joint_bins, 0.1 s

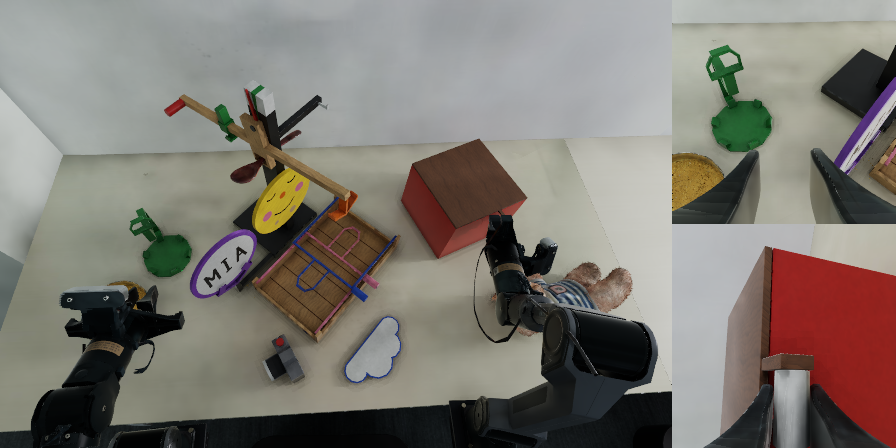R joints -13 96 -22 -7 -54 83, 380 -386 155, 94 -18 -29, -32 -12 -94, 17. L joints 1 32 -32 -1 36 1, 226 296 270, 83 1 -56, 0 -100 -1, 24. Camera -3 4 895, 48 -5 -88, -7 -100 2

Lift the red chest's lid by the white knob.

128 126 128 128 129 129 0 128 128 128 128 128 128 61
